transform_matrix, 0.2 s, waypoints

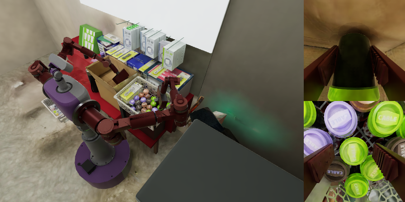R 504 -325 104, -3 12 -99, 67 74 6, 55. L 548 97 39, 14 -63 -76, 97 22 0, 43. Camera -185 -802 1137, 50 41 -76, 63 -77 0
right matrix: -0.746 0.665 -0.035 0.504 0.658 0.744 0.115 -0.325 0.103 0.063 -0.993 0.104; gripper: 0.055
left matrix: -0.174 0.975 0.142 0.548 0.744 0.224 -0.629 0.097 -0.645 -0.004 -0.764 0.039; gripper: 0.043

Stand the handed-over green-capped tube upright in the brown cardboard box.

right matrix: -0.751 0.659 -0.036 0.504 0.652 0.749 0.115 -0.325 0.103 0.063 -0.993 0.102; gripper: 0.054
left matrix: -0.172 0.976 0.137 0.549 0.745 0.220 -0.630 0.096 -0.644 -0.006 -0.765 0.040; gripper: 0.035
